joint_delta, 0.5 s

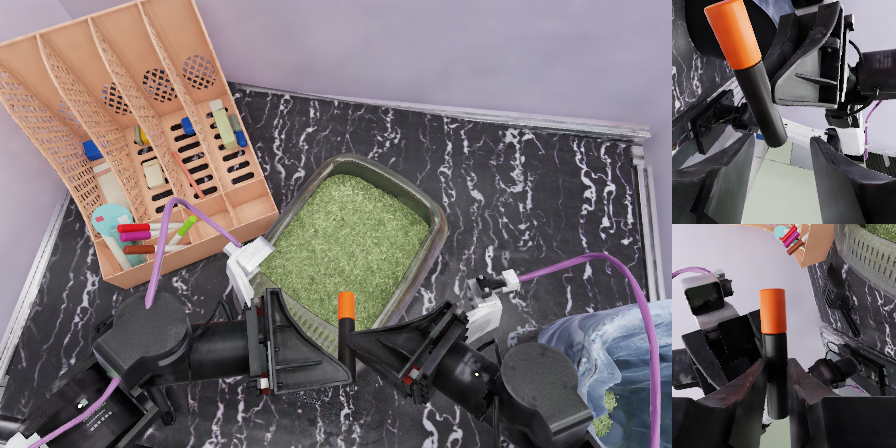R joints 30 72 52 -5 -28 87, 268 -21 268, 46 81 -37, -31 -25 -92, 18. L joints -31 71 52 0 41 -77, 232 7 287, 27 -93 -25, 8 -23 97, 45. Camera 229 2 775, 33 5 -94, 15 -99 0

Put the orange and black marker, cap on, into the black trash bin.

R438435528386449428482 L637453583213528662501
